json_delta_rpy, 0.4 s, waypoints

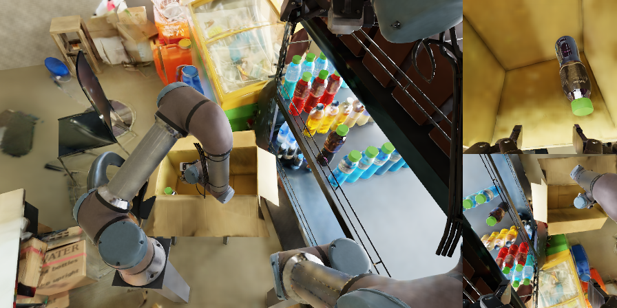R 334 -126 654, 50 -3 -86, 1 100 -2, 87. L 492 280 -254, 15 63 -76, -96 28 4, 61. Camera -173 18 932, 57 1 -82, 6 -100 3

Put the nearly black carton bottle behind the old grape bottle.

{"right": {"position": {"x": 0.1, "y": 0.0, "z": 0.0}}, "left": {"position": {"x": -35.0, "y": 48.7, "z": -8.3}, "rotation": {"roll": 6.6, "pitch": -3.4, "yaw": 6.2}}}
